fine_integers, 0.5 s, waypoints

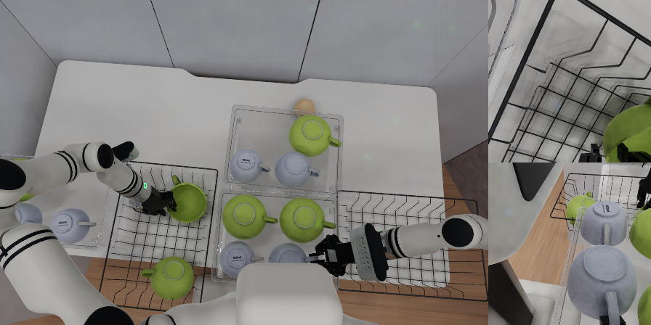R 153 -101 160, -15 64 -76, 97 23 0, 10. L 250 277 57, -14 -29 -95, 45 -87 20, 26. Camera 104 59 1032, 29 3 -96, 9 -100 0
15266,-10082,16036,-15667,-19742,-5806,1041,24956,27740,5676,28028,6409,-2918,2626

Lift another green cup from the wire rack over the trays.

15244,-10091,15504,-15670,-19745,-5805,0,24688,27522,4647,28020,6431,-2935,0
